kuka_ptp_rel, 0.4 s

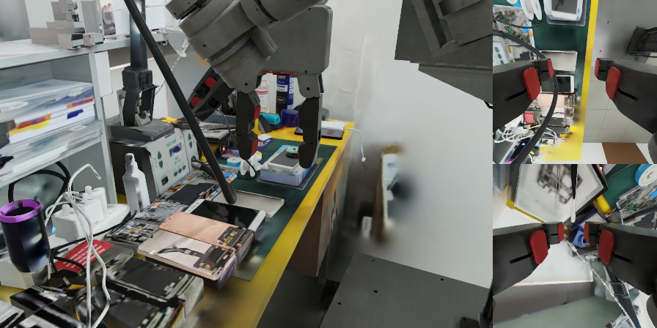R joints 23 97 94 77 87 25 58, 637 -55 129, 44 51 -74, -76 65 -1, 58. L joints -152 -97 158 -111 -70 122 -25, 290 155 132, -1 0 -100, -100 -8 1, 106. Camera -9 860 438, 43 -81 -39, -88 -47 0

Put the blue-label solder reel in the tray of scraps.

R: PTP_REL {A1 1.84, A2 -1.20, A3 1.09, A4 1.10, A5 -3.50, A6 -0.39, A7 2.63}
R: GRIP(106.0)
L: GRIP(105.6)
